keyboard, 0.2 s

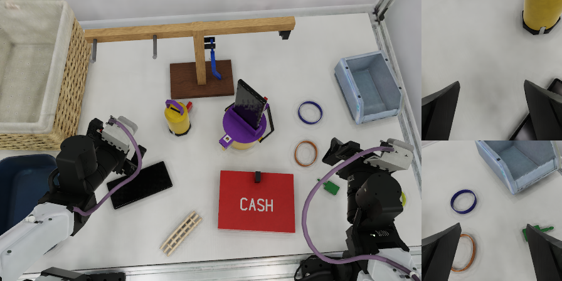R 329 708 226, 26 24 94, 94 15 -30, 80. L -220 735 256, 33 50 80, 85 22 -48, 80. Camera 811, -1 94 33, 100 1 0

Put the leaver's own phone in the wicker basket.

L> a1 s17 k5 e6 j3
